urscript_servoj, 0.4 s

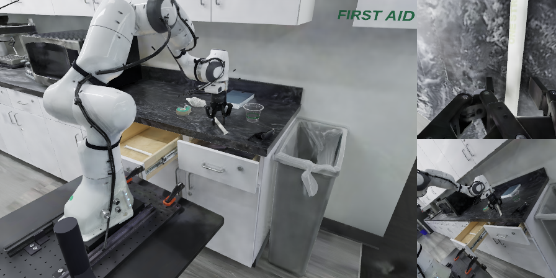R joints 11 38 -12 -100 9 136 124, 661 -1 11, -1 0 -100, 76 -65 -1, 44. Camera -385 -612 553, 75 48 -46, 54 -84 0
servoj([0.1920, 0.6670, -0.2150, -1.7500, 0.1539, 2.3788, 2.1725])
rq_move(121)

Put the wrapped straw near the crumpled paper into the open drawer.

servoj([0.1881, 0.6651, -0.2123, -1.7521, 0.1593, 2.3884, 2.1664])
rq_move(253)
